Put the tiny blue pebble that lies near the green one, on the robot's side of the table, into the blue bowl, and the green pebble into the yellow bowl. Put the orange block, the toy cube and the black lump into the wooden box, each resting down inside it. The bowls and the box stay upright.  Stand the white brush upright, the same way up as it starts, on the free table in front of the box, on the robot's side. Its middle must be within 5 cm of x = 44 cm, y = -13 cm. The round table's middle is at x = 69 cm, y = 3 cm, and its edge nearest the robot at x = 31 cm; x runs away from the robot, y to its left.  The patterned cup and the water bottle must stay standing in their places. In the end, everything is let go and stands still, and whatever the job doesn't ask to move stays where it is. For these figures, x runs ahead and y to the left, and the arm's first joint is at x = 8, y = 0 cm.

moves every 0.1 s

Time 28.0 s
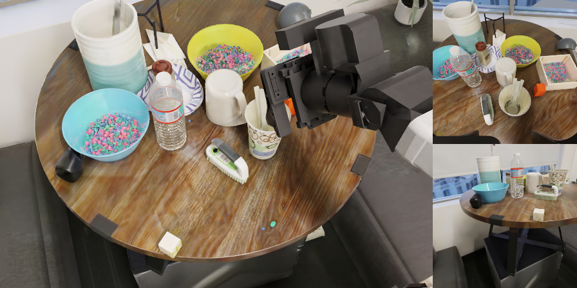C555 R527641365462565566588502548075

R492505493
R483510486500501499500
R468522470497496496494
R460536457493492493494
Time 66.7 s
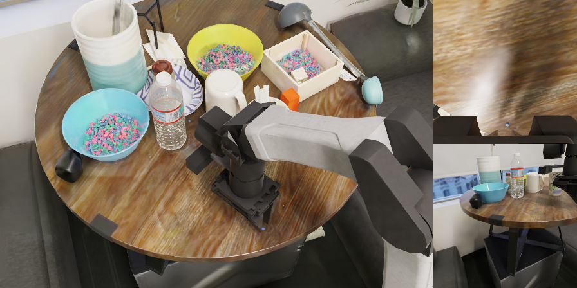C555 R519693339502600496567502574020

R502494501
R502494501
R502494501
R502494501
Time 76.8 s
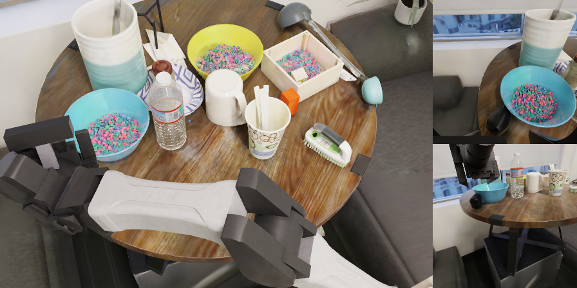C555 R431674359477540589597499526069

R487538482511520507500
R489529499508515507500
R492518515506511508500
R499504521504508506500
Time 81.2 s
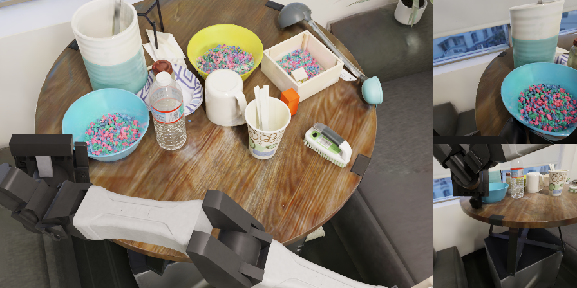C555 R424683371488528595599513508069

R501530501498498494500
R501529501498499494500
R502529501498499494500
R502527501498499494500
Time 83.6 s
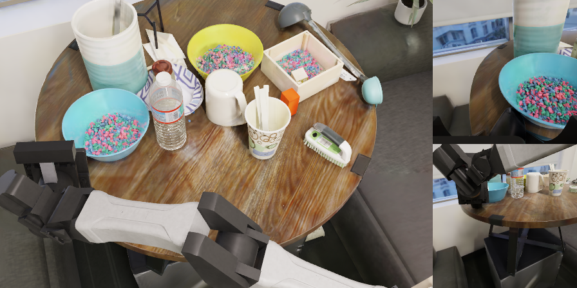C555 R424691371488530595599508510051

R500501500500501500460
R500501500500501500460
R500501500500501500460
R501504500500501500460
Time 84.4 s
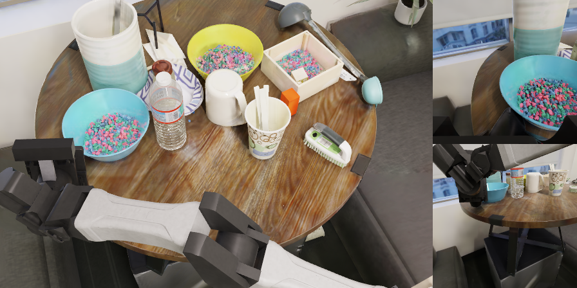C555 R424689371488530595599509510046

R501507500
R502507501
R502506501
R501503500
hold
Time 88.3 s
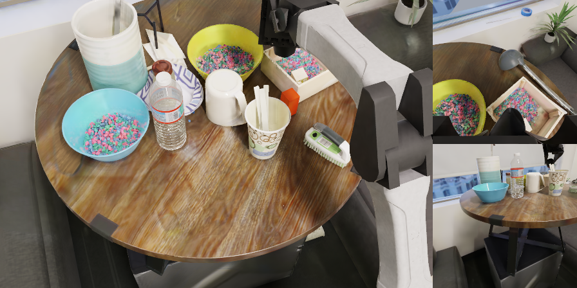C555 R536664431515566574599496483046

R537534547498496501490
R525535542501497501490
R515534537503497502490
R500528523503496501490
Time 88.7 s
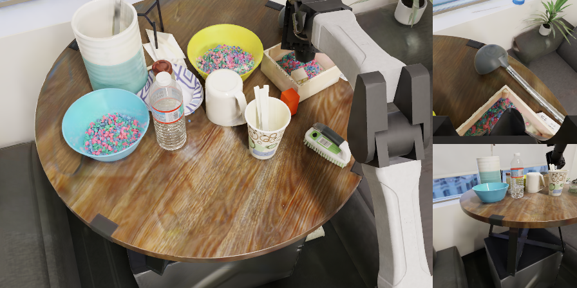C555 R549680442519569570598494480046

R489521516504495502490
R485512510504494502490
R486508506503494502490
R488507503502495501490
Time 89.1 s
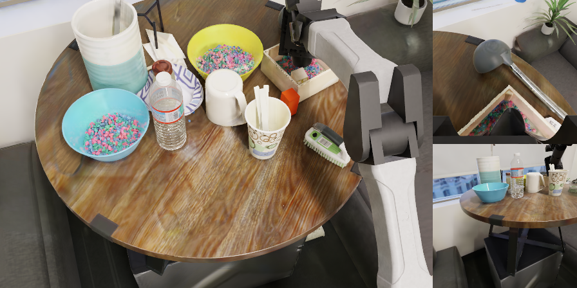C555 R548685444518569571598495480046

R490506501501495501490
R491506501500495501490
R492505501500496501490
R492504501500496501490
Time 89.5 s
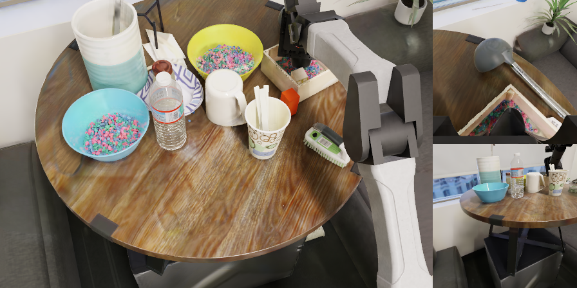C555 R547686444517569571598495481046

R492503501501496501490
R493501501501496501490
R494501501501497501490
R497498501
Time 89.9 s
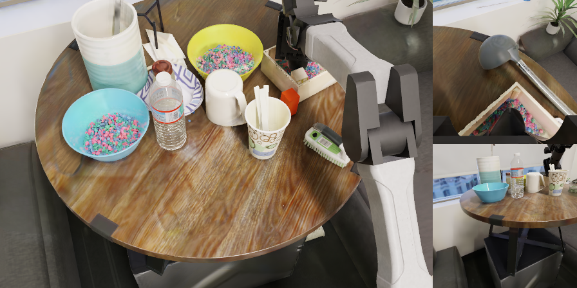C555 R545688444515569571599496484046

R499497501
R501497500
R501498499
R501497499
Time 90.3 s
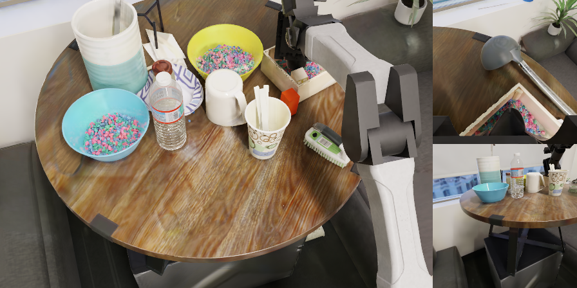C555 R545688444514568572599496485046

R501496500
R501496500
R501496500
R501496500
R501497499
R501497500
R501497500
R501497499
R501497500
R501497500
R501497500
R501497500
R501497499500500500514
R501497500500500500513
R501497500500500500513
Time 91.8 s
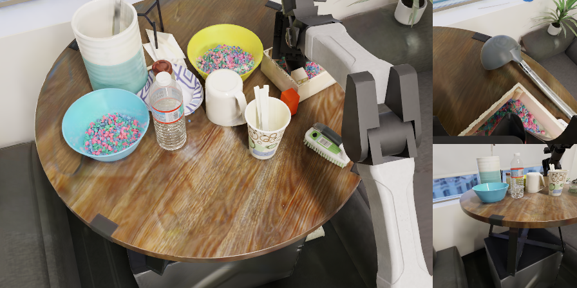C555 R545688444514569571599496485058

R500497500
R500497500
R500496501
R500496501
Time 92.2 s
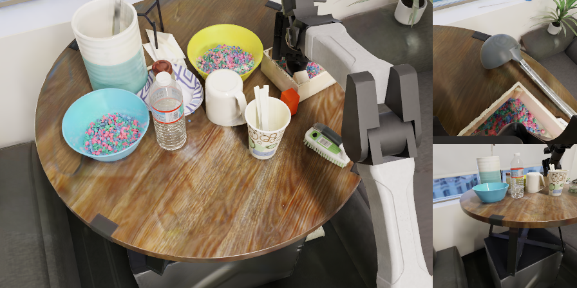C555 R545688444514569571599496485057

R500496501
R500493497499500499500
R501490494497500499500
R501485494497500499500
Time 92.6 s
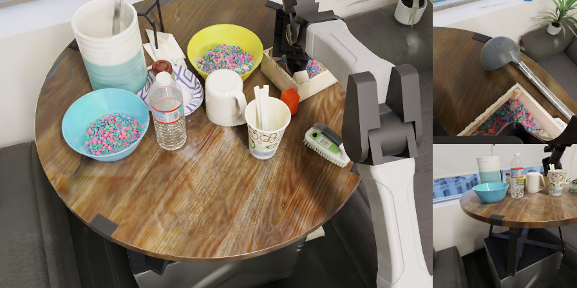C555 R545685444514569571599495485057

R502481496
R502481496
R501483496
R501487495497500499500
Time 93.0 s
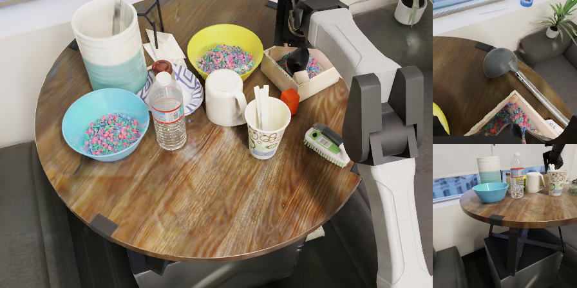C555 R545677444514569571599496485057

R501489494496500499500
R503493492495501498500
R503498489493502498500
R503499484492506500500
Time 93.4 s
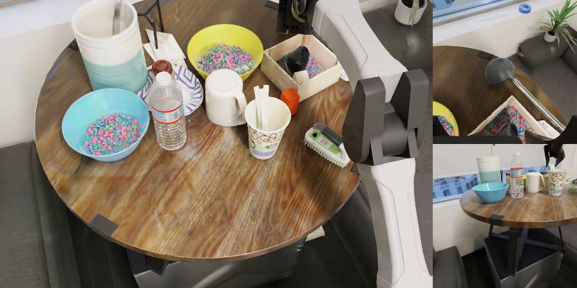C555 R546667443514568572599496484057

R502499480491510501500
R499504471490517505500
R495510463489523507500
R492525452485527509496
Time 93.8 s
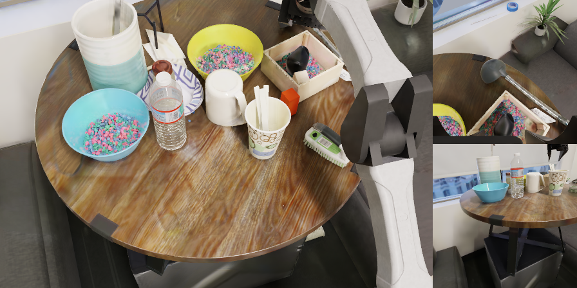C555 R545660437521571567595501470057

R492524444485529510500
R493521442486531511495
R494518442488533511500
R496521443486532508500
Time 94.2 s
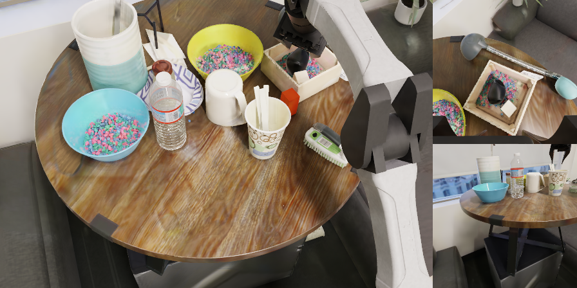C555 R542663421529581551583505445050

R497528440482530505500
R493529461485524505500
R490527482490520505500
R489530502496515504500
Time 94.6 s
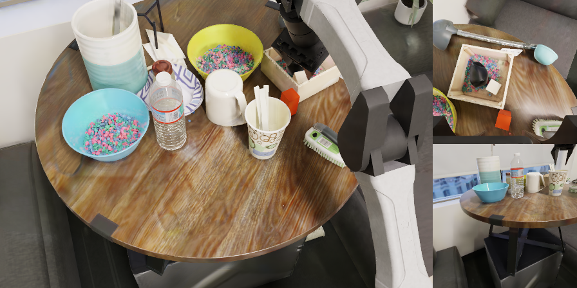C555 R540663411533586538569506428050

R489540513498510503500
R494550502492506499500
R497551495490503498500
R497544494491502498500
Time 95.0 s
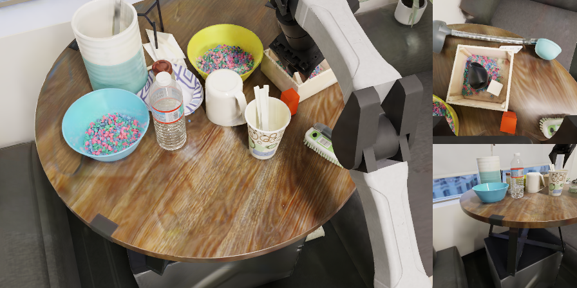C555 R540669412534588534564504424050

R497536495493501498500
R495523501497501499500
R495521502
R496521501
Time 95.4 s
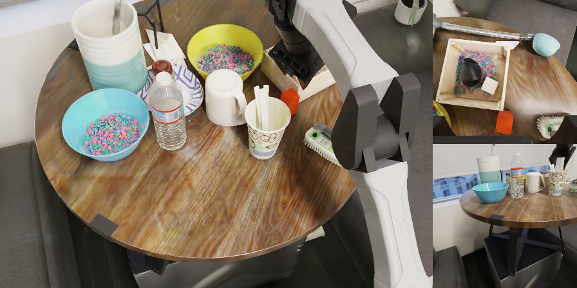C555 R540671411535588532564502423050

R496521502
R497521501
R498518501
R500514500
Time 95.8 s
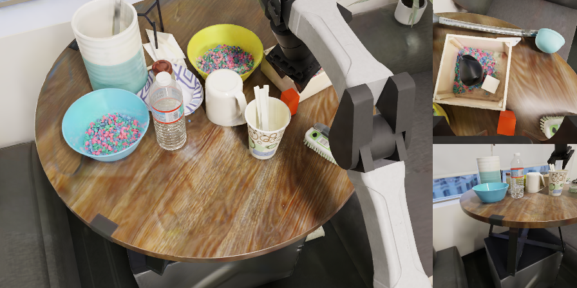C555 R539675411535589530564501423050

R501508500
R501502500
hold
R501498500
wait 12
R502505501
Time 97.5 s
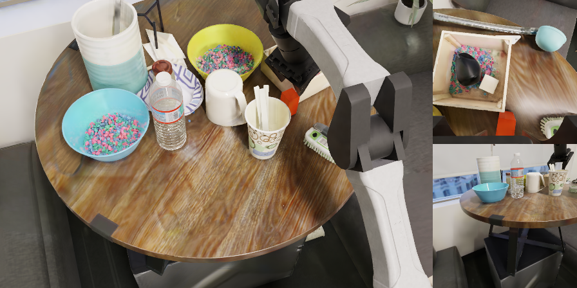C555 R539677411536589529564500423050

R503511501
R503515501
R501511503
R499503506504499502500
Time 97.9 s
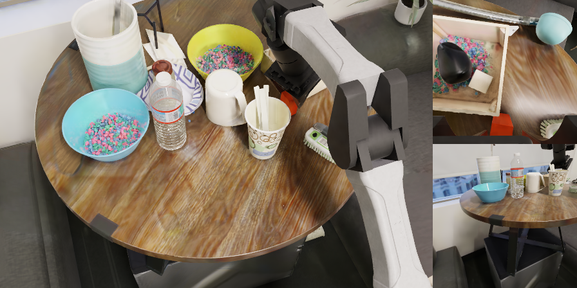C555 R539686409537589525563495423050

R498497508506499503500
R498494507506499503500
R498492506505499502500
R498490506505499502500
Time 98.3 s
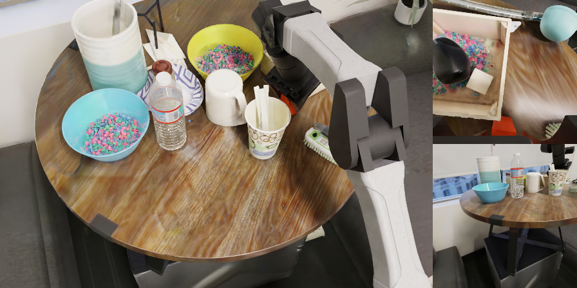C555 R539689410537589526563496423050

R498491505505499502500
R499494504504499502500
R499492503503499502500
R499488505504499502500
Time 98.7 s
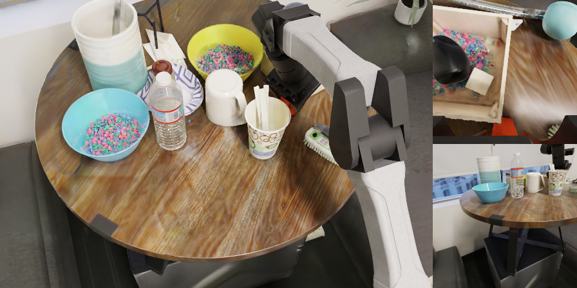C555 R539691410537589527563497423050

R499487504504499502500
R499487503503499502500
R499487502503499502500
R499486502503499502500
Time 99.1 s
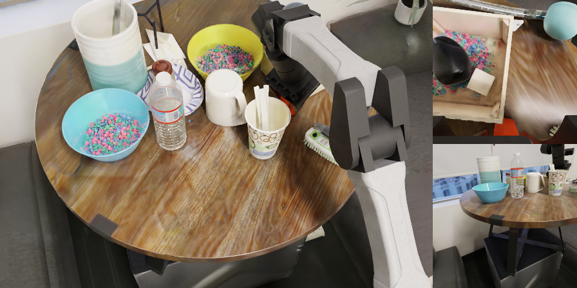C555 R539690410536589528564498423050

R499487502503499501500
R499491502
R499497501
R500502499
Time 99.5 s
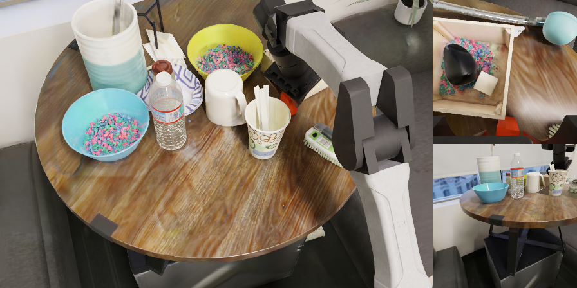C555 R539687411535588531564501423050

R500503499
R500503499
R500503499
R500503499
R500503499
R500503499
R500503499
R500503499
R500503499
R500502500
R500502500
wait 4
R500502500499500500460
R500502500499500500460
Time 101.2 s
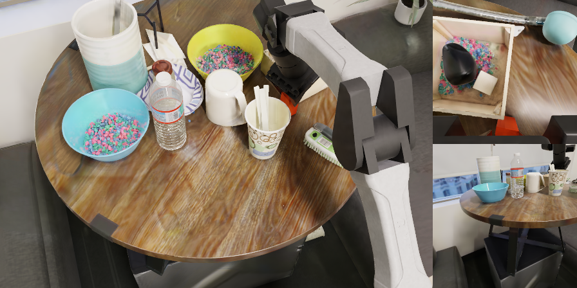C555 R539687411535588531564501423032

R500501500499500500464
R500501500499500500475
R500501500499500500475
R500501501500500500475
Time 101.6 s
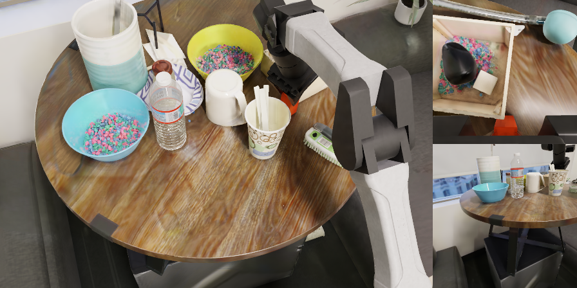C555 R539687411535589530564501423026

hold
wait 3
R503490492497500499490
R505480483495500498490
R506465480496499499490
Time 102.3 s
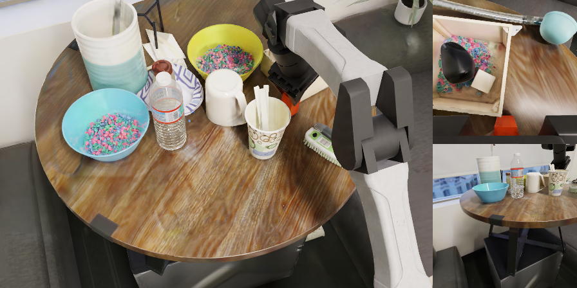C555 R539685409536589528564498423026

R505454478497498499490
R503441488503490501490
R500429499509481503490
R502432507511473503490
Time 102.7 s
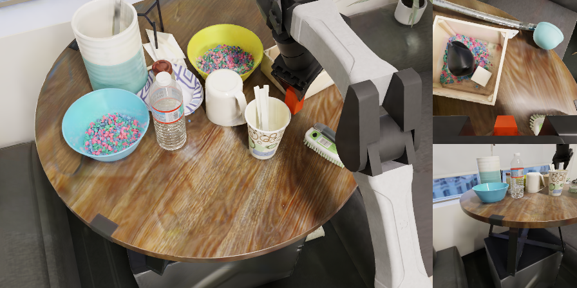C555 R540675406533590529572496431026

R505440513511469501490
R510456520510467500490
R514469523508466498490
R515476525508464497490
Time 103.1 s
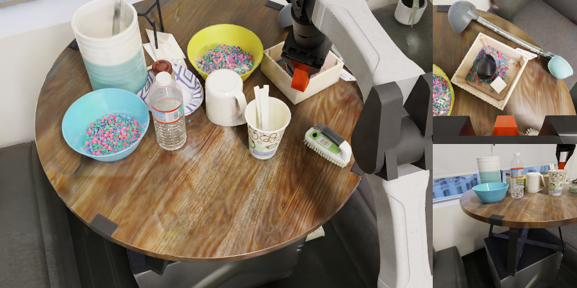C555 R543666412521588543589501455026

R515477526508464497490
R514478526508463497490
R513478526508462497490
R513481526508462498490
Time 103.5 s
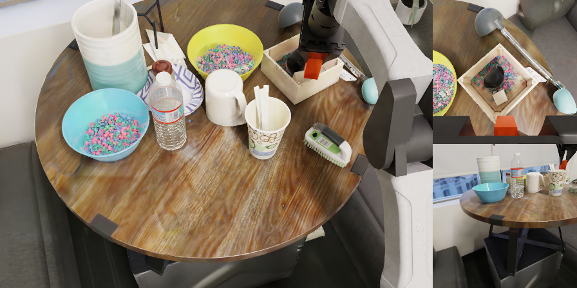C555 R549663418506587550599500487026

R513487526507462498490
R512497528506462497490
R511505528505463497490
R509510531507464497490
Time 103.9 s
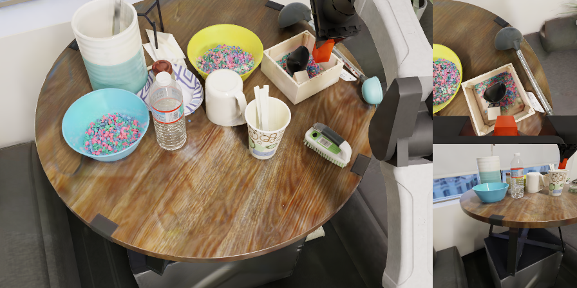C555 R554662427490583554598499521026

R507510532509466497490
R504515526508472498490
R502519522508478498490
R499522516505485499490
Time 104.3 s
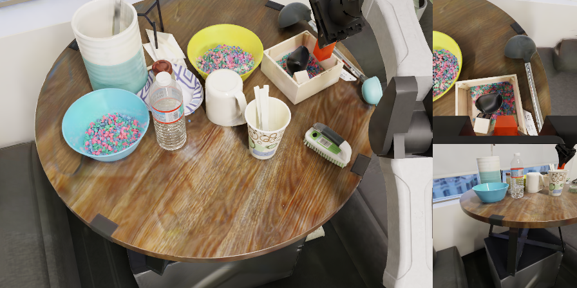C555 R557669434477581554590496544026

R497526514504490499490
R498527511503494499490
R499530507501497499490
R500525504500498499490
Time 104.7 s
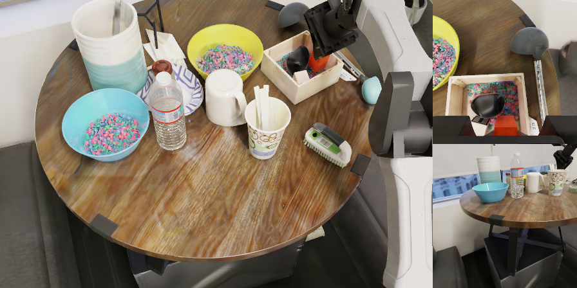C555 R557679435474582551587496550026

R500518503500499500490
R500510503
R500506503
R500504502
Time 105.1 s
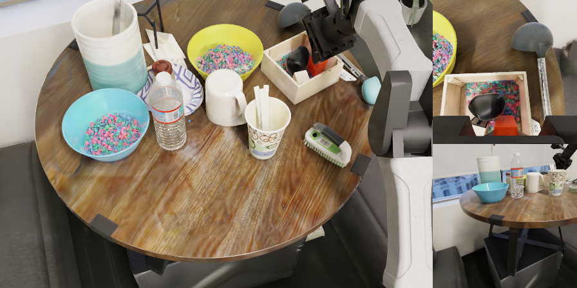C555 R557682436474582551586496550026

R501503502
R501503502
R501503502
R501503501
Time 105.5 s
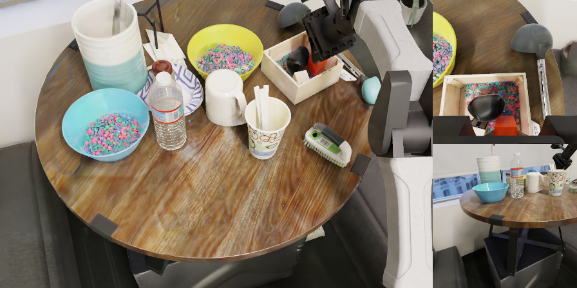C555 R556682436474582551586496550026

R501503500
hold
hold
hold
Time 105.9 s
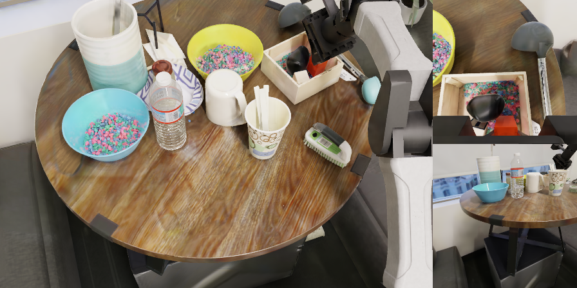C555 R557683436474582551586496550026

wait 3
R500499499500500500514
R500499499500500500514
R500499500500500500514
R500497500
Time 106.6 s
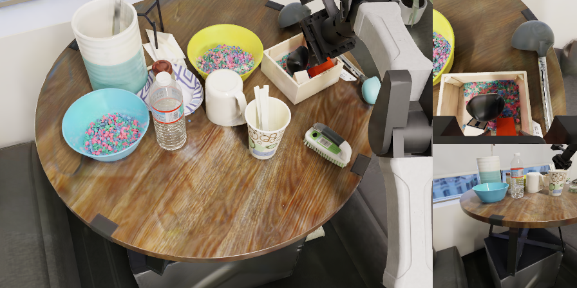C555 R557683436474582551586496550039

R500497500
R500497500
R500497500
R500497500
R500494496499500499500
R500490493497500499500
R500485493497500499500
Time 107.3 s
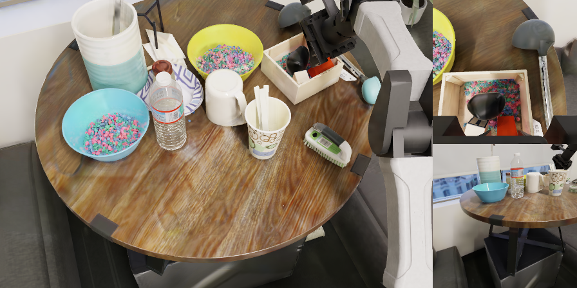C555 R557682436474582550586496551038

R500481495
R500486496
R500495493495500499500
R500503491494500499500
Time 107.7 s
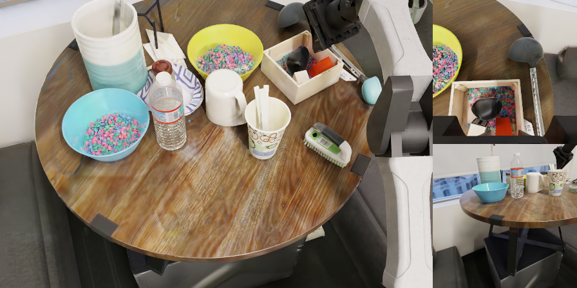C555 R557673437474580554586494550038

R500505490494500499500
R500504490495500500500
R500500494498500500500
R500498497
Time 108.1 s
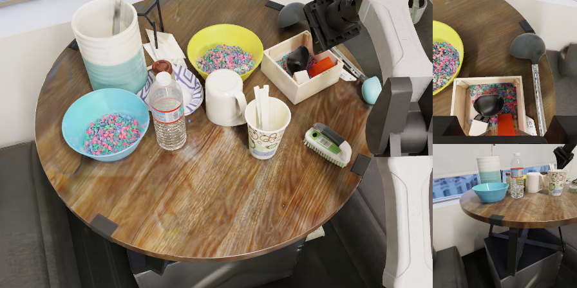C555 R557674436474582551586496551038

R500496499500500500500
R500485501504501500500
R499475503507501500500
R499471506509501500500
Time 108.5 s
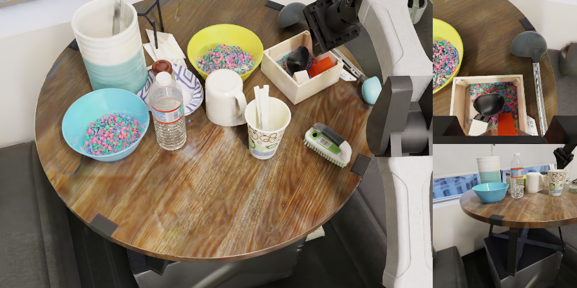C555 R557675435474582551586496551038

R499463511511501500500
R499464508510501500500
R500468503508501500500
R500475494506501500500
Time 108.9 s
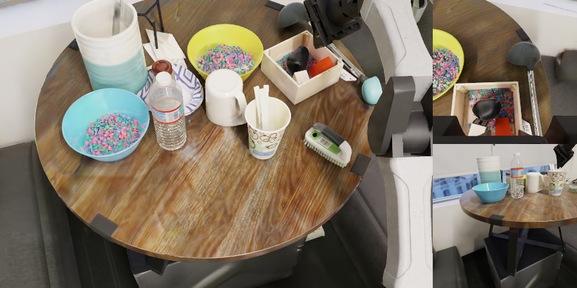C555 R557670437474579555586493550038

R500479488506501500500
R501481473502501500515
R502480464499501500515
R503476466498501500514
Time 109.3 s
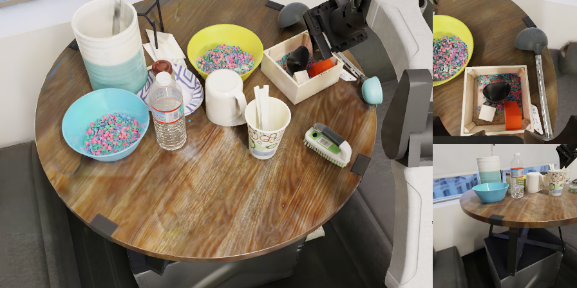C555 R557670427474582551586496551056

R503474470499500500505
R503476478
R503481480
R502486486
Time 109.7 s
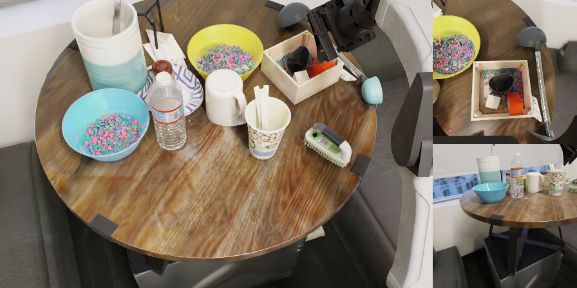C555 R558665422474582552586496550060

R501490489
R500492491
R500492491
R501491492
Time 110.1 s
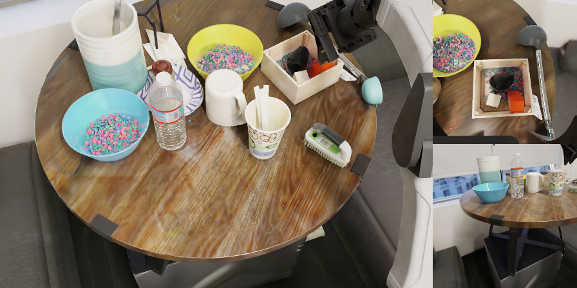C555 R558665420474582551586496551060

R500491493
R500492496
R500496498
hold
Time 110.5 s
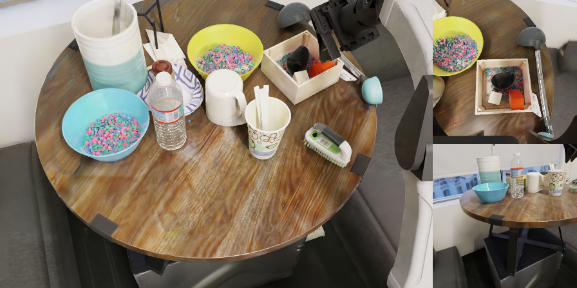C555 R558662419474582551586496551060

R500503500
R500503500
R500503501
R500502501
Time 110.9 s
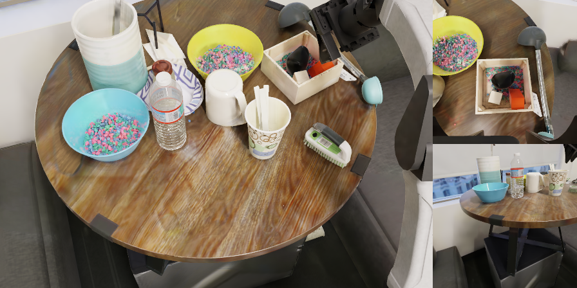C555 R558662419474582551586496551060

hold
hold
hold
hold
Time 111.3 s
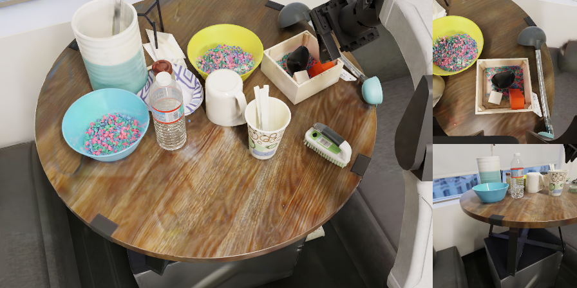C555 R558662419474582551586496551060

hold
hold
hold
hold
